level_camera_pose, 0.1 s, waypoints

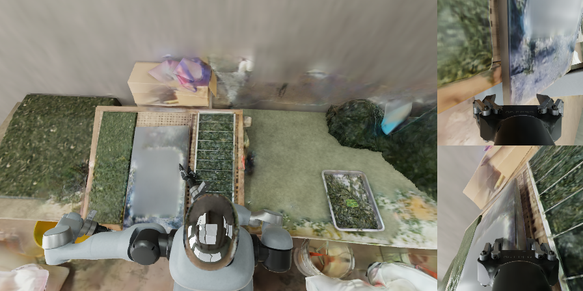R -197 1233 639, -44 19 88, 68 71 19, 49. L -507 1383 257, 75 65 -11, 62 -75 -25, 89. Camera 1388, 1 84 54, 100 -1 0
R451808410456519588568571519049 L373846314575565489562425475089

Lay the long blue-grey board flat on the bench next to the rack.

R451808410456519588568570519013 L375847314575564486560424474090
